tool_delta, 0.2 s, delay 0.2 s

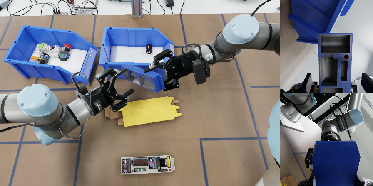R 29 541 317, -93 11 -36, -29 -82 50, 61. L -37 570 330, 76 12 64, -28 -83 48, 83. Camera 771, 0 90 44, 100 0 0

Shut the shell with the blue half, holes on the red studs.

R500500500500500500481 L500499494500500500501
